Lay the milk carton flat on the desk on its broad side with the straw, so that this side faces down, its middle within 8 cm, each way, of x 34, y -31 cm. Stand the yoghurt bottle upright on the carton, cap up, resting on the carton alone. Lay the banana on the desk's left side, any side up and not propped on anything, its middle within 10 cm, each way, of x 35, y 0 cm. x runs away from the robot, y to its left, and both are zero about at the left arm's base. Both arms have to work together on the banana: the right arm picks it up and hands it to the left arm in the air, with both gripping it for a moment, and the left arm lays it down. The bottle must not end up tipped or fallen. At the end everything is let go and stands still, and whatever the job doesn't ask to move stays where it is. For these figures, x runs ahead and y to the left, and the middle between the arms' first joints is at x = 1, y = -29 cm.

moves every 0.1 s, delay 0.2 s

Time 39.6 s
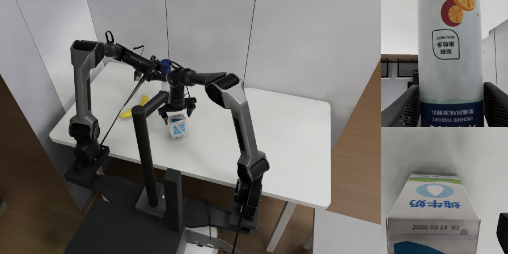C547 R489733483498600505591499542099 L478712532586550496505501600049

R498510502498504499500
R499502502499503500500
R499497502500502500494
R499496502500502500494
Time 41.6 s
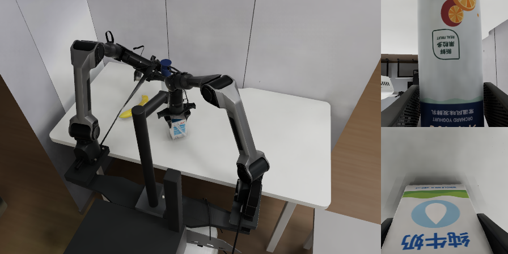C547 R489740483500600501593500536061 L478712531586550496505501600049

R505476523521498515500
R510479530523498515500
R513485534524497514500
R513488535525497514500
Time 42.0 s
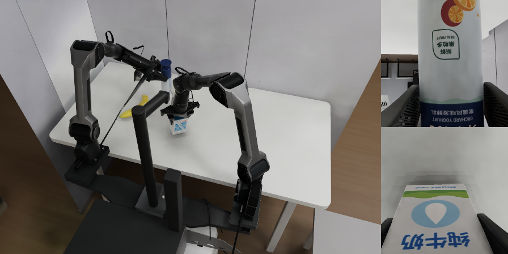C547 R491735486487598516593506536061 L478712531586550496505501600049

R511489535526498513500
R510489535527499513500
R508486534527501512500
R506482532528501511500
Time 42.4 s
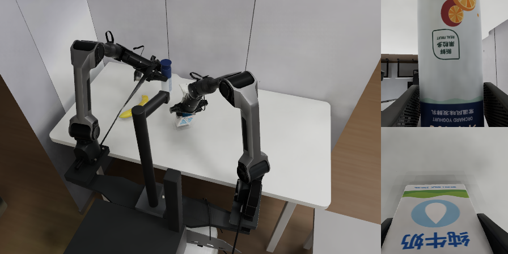C547 R498736495475589537592509539061 L478712531586550496505501600049

R502481524522501508500
R501481522523502505500
R502482522523504504500
R502484519520504503500
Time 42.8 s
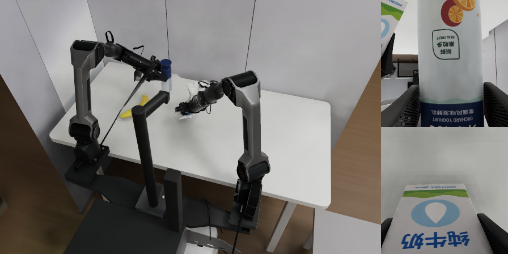C547 R500735502468577555591510539061 L478712531586550496505501600049

R501488516521504503500
R499491514522504502500
R499491511520503502500
R498491509517503502500
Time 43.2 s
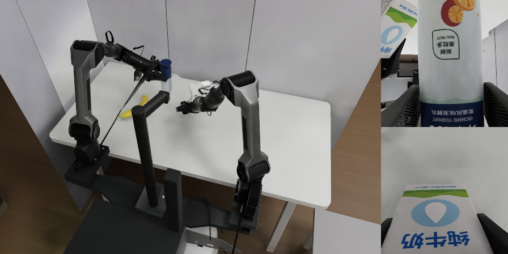C547 R502735506469565569593506536061 L478712531586550496505501600049

R498491508515503502500
R497492506514503501500
R497493505514503501500
R498491505512501501500
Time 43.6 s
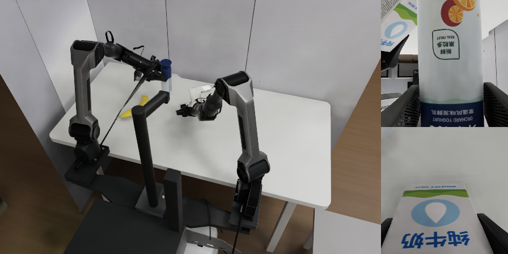C547 R502737508472556578595503532061 L478712531586550496505501600049

R498488505510500501500
R498486505508500501500
R497485504507500501500
R497486504507500501500
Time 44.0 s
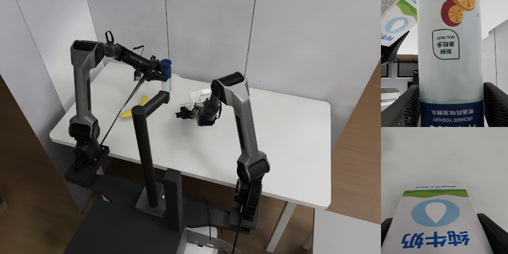C547 R502739508473551582595501530061 L478712531586550496505501600049

R497486504507499501500
R498488503506499500500
R499492502503500500500
R498495501
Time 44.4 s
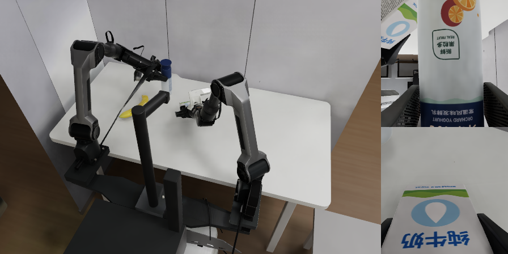C547 R502737509473548583595501530061 L478712531586550496505501600049

R499496500
R500497501
R501498501
hold
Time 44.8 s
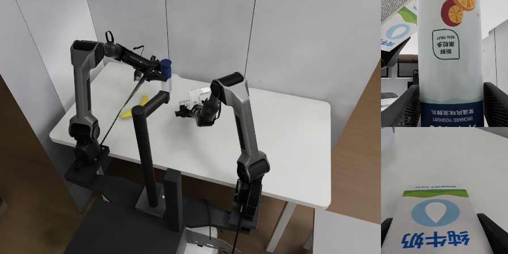C547 R501736509473547584595499531061 L478712531586550496505501600049

hold
hold
hold
hold
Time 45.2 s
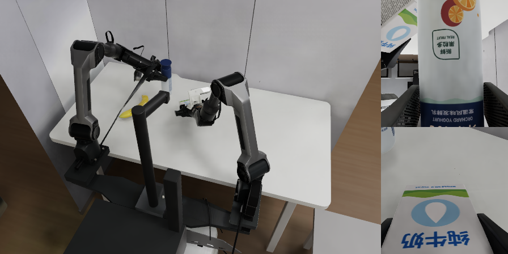C547 R501735509473547584595500531061 L478712531586550496505501600049

R500509500498499499500
R501517500497498499500
R502521499497498499500
R501522497497499500500
R501519495
R502516494
R502517492
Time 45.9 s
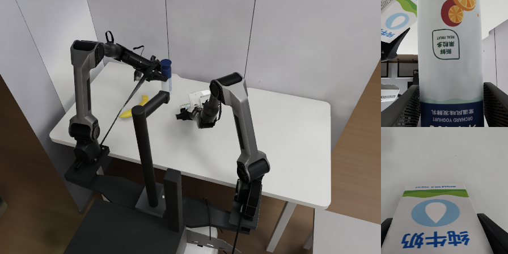C547 R502740508473549583595499532061 L478712531586550496505501600049

R502520490
R503523488497499499500
R504527486496499499500
R503526486494499499500
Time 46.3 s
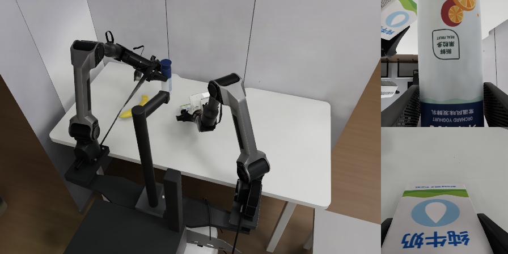C547 R502741508472545585595499531061 L478712531586550496505501600049

R503525487493499499500
R503526487492499498535
R503527487491499498535
R503525487492499498523 L511498490
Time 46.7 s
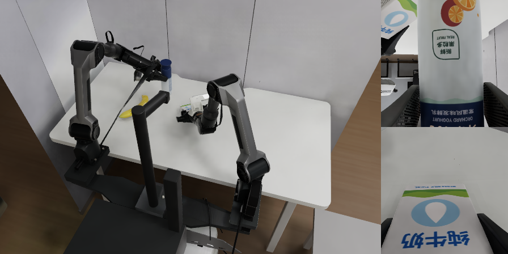C547 R503742508472543586595499532067 L478712531586550496505501600049

R503523488493499498505 L522496480
R503522489493499497500 L520497482
R504517484493499498500 L523496480501501501500
R506512480493499498500 L525496478501501501500
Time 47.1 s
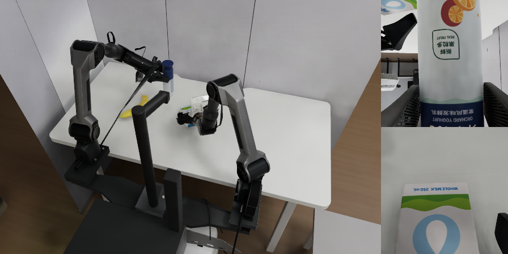C547 R503743507472544585595500531096 L481711528587550495505501600049

R506506478494499498500 L529496475
R505497478496499499500 L532496471500501500500
R505494478496500499500 L530497473
R506495480496500499500 L526498476
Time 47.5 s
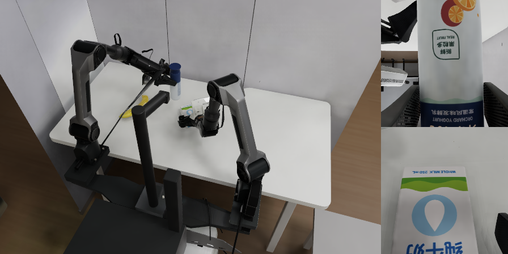C547 R504744503472547584595499532096 L490709519586550493508500600049

R507497483496501499500 L522498481
R506502487496501499500 L514499489
R505503487496500499500 L511503493500499501500
R505503487496500499500 L509507494
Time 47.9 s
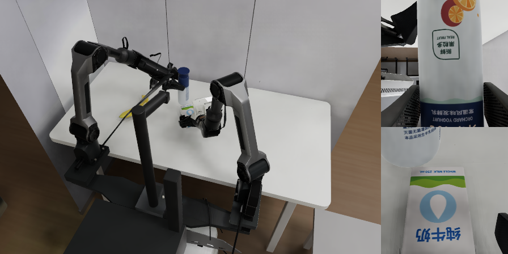C547 R505739498471547584595500533096 L498708511586550492509500600049

R505503486496500499500 L509509494
R504503487496500499500 L509510494
R504504488496501499500 L508509495
R504504489496501499500 L507510495500500502500
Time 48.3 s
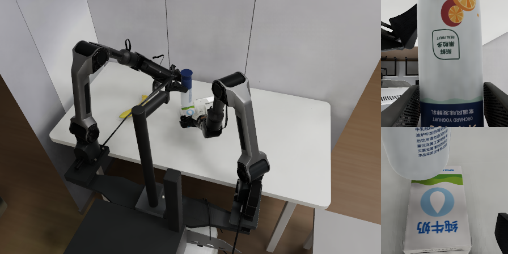C547 R506737496471547583594500533096 L501708508587549492509500600049

R504505489496500498500 L506511496
R505505489496500498500 L506511495
R504506491496500498500 L505510497
R503508492496500498500 L504508498
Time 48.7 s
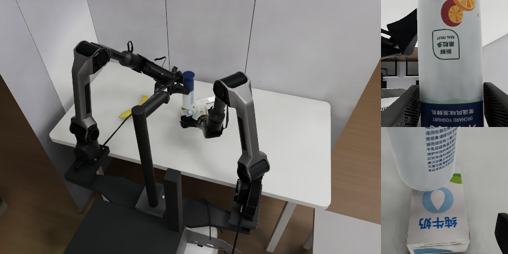C547 R507735494471547584595500532096 L503710506586550492509500600049

R503509493497500498500 L503507500
R502509494497500498500 L502506500
R502509494497500498500 L501506500
R502508495497500498500 L501506500
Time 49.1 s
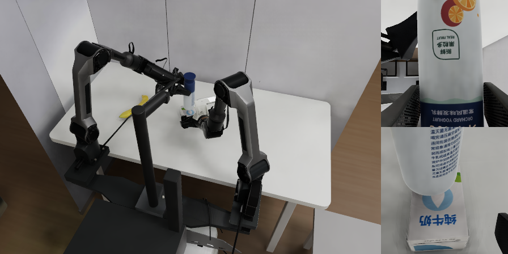C547 R507735493471547583595500533096 L504710505586550492509500600049

R502508496497500499500 L501506500
R502507497 L501505500
R501505498 L501504500
R501504499
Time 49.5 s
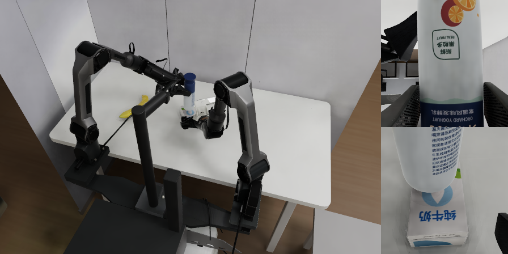C547 R507735492472548583595500532096 L504711505586550492509500600049

R501503499
hold
hold
hold
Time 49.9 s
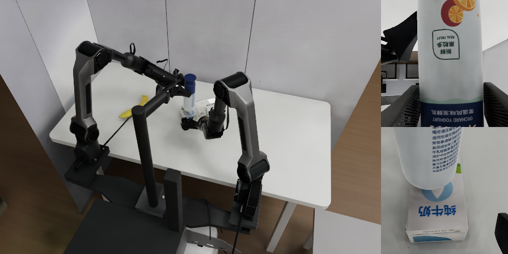C547 R508737492472550582595500533096 L504712505586551492509500600049

hold
L500506501
L500510502500501501500
L500512502
L500511502
L500509503
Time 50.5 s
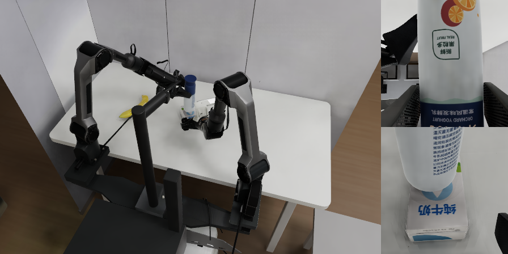C547 R508737492472550582595500532096 L504714505585551492509501600049

L500507503
L499507503
L499508502
L498507502
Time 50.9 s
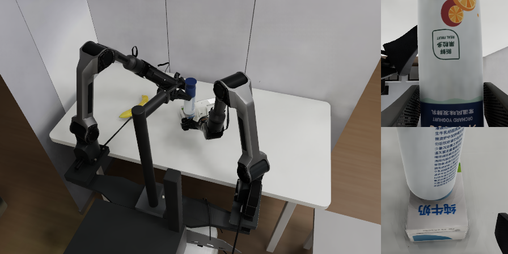C547 R508737492472550582595500532096 L504717506585552491510500599049

L498505502
L498502501
L498501501
L498500501
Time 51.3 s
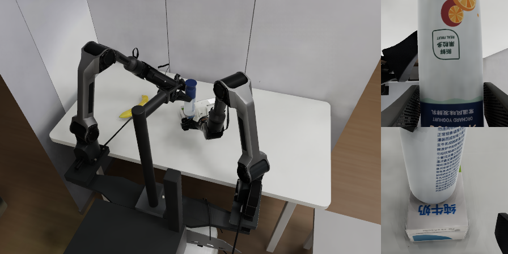C547 R508737492472550582595500532096 L504719506585552491510500599049

L498500501
L498500501
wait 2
L499501500500500500535
L499501500500500501535
L499502500500500501523
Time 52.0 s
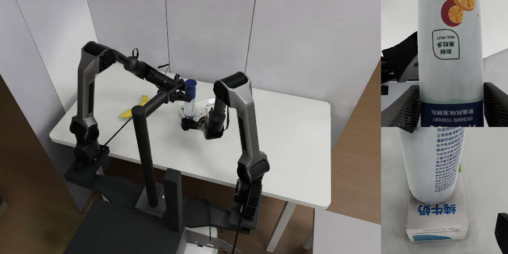C547 R508737492472550582595500532096 L504719506585552491510500600055

L499503499500500501505
L488493500
L477484501
L464474502
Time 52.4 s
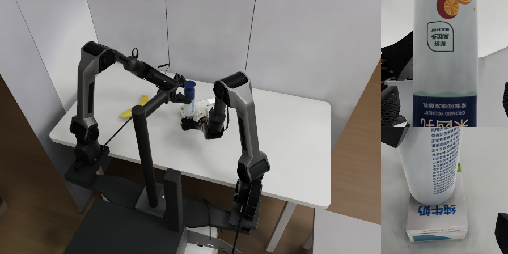C547 R508737491472550582595500533096 L504718506586551492510500600083

L456469501
L455469499
L456470498498501502500
L472484497498501503500
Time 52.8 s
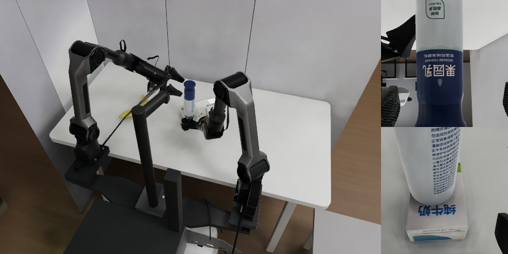C547 R508737491472550582595500533096 L493708508586550493509498600083

L486496496498501503500
L496504497499501502500
L498504498
L498504499
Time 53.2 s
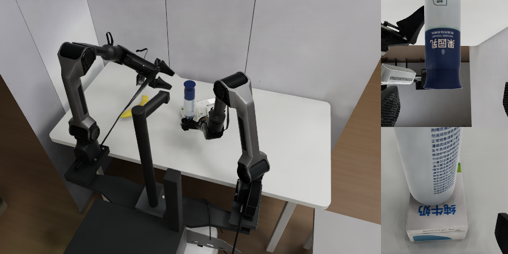C547 R508737491472550582595500533096 L484701508586550493509500600083

L499504498
L499504498
L499504499
L499503500
hold
